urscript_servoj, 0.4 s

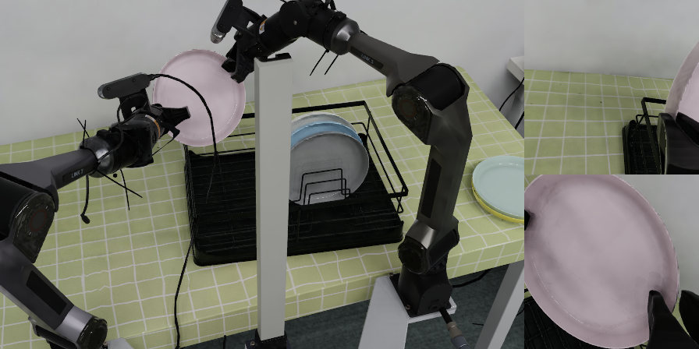R joints 28 94 -90 9 45 -37, 401 -56 288, 58 42 -70, 77 -57 30, 17. L joints -42 76 -48 79 24 -107, 346 100 233, 86 -25 -45, -14 -96 25, 4. Camera -600 168 957, 70 -20 -68, -27 -96 0
servoj([0.4951, 1.6322, -1.5709, 0.1620, 0.7799, -0.6464]) # right
rq_move(211) # right
servoj([-0.7280, 1.3252, -0.8305, 1.3794, 0.4162, -1.8661]) # left
rq_move(246) # left

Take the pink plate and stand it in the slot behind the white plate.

servoj([0.4914, 1.6538, -1.5732, 0.1751, 0.7564, -0.6592]) # right
rq_move(209) # right
rq_move(255) # left
